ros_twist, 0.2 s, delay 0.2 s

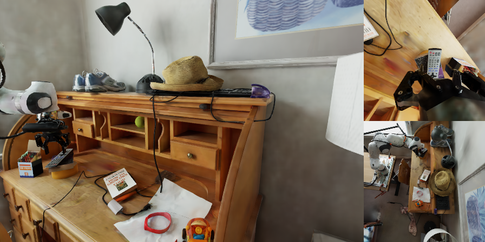R 510 344 134, 6 9 -99, -75 66 1, 74. Camera 238 -663 464, 77 61 -20, 62 -79 0

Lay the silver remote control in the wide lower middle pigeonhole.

twist: {linear: {x: 0.002, y: -0.001, z: -0.009}, angular: {x: -0.01, y: 0.01, z: 0.01}}
gripper: {position: 0.074}
